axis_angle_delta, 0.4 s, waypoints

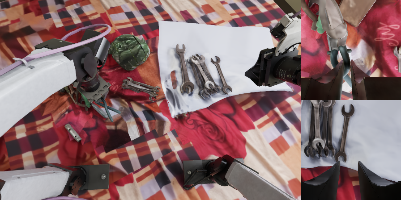R 306 -346 165, 67 17 -72, 29 -96 4, 29. L 264 156 75, 9 24 -97, 72 -69 -10, 11. Camera 104 -8 584, 27 -3 -96, -4 -100 2

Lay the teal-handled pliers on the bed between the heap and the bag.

right position: 0.0 0.0 0.0; gripper: 3.0
left position: 0.3 -1.3 -0.2; rotation: -0.91 0.19 0.38 1.0; gripper: 0.0
